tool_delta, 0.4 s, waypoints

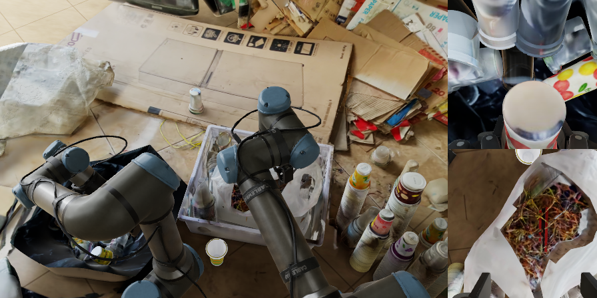R 139 1021 706, 6 100 4, -52 0 85, 88. L -338 1288 732, 60 76 -24, 45 -7 89, 51. Camera 1419, 0 79 61, 100 0 0

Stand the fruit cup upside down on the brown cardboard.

R500500500500500500499 L460599402492511531499
